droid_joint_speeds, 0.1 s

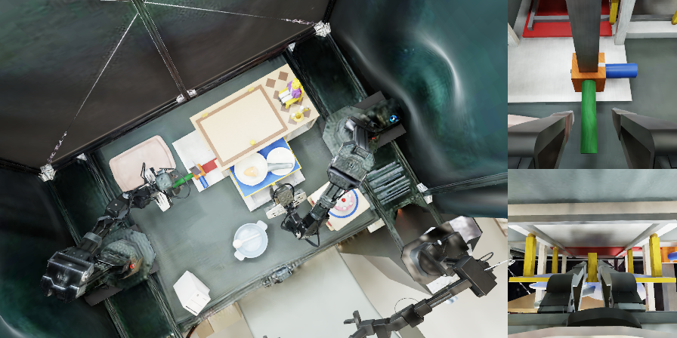R joints 31 29 16 -48 90 145, -25 -121 72, 88 -1 -47, 1 100 0, 12. L joints 43 -9 59 98 -28 -66, 144 171 80, 2 -71 -71, -100 -2 -1, 35. Camera -109 9 1459, 12 -7 -99, -48 -88 0

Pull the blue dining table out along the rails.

[0.11, 0.08, -0.17, 0.09, 0.12, 0.00, 0.93, 0.00, 0.00, 0.00, 0.00, 0.00, 0.00, 0.43]
